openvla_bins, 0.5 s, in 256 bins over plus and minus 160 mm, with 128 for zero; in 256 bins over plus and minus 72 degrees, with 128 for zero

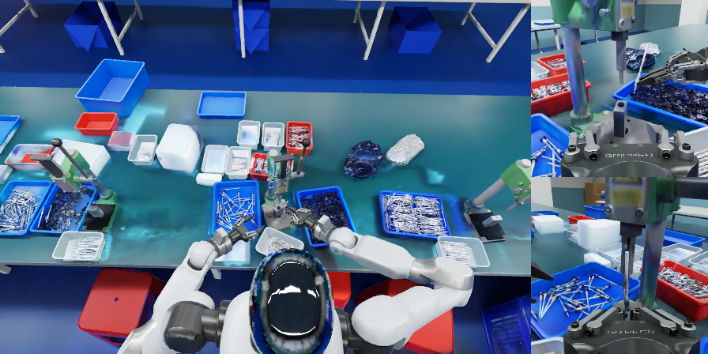R 90 136 1266, -67 -37 64, 70 -61 38, 6. L -30 190 1232, 67 -32 67, 69 59 -41, 60. Camera 1273, 1 -57 -82

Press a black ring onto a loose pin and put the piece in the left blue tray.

120 124 136 128 127 130 0 128 128 128 128 128 128 149
